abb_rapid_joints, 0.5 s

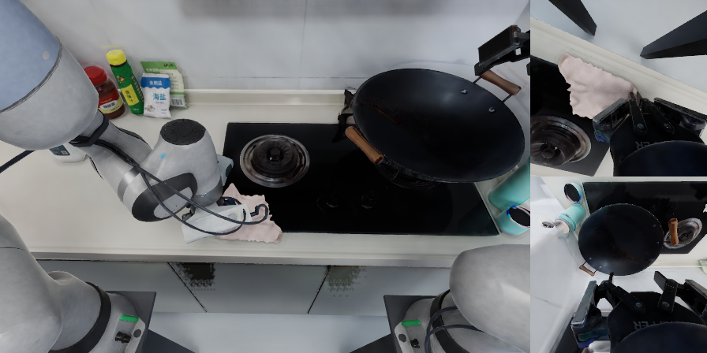R joints -1 -62 -7 -159 -4 126 -6, 356 -406 388, 49 1 -87, -1 100 0, 88. L joints -42 -3 -1 -170 2 167 -67, 232 141 19, 0 0 -100, -39 92 0, 9. Camera -104 -1 692, 59 2 -80, 2 -100 -1
T_ROB_R: MoveAbsJ [-0.9,-61.9,-7.4,-158.5,-3.6,126.2,-5.6], vmax, fine, tool0;
T_ROB_R: g_MoveTo 87.9;
T_ROB_L: MoveAbsJ [-42.1,-3.4,-0.8,-170.4,1.6,167.3,-67.2], vmax, fine, tool0;
T_ROB_L: g_MoveTo 9.2;

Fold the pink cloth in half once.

T_ROB_L: MoveAbsJ [-42.7,-11.2,-1.7,-167.8,1.4,155.5,-69.2], vmax, fine, tool0;
T_ROB_L: g_MoveTo 0.0;
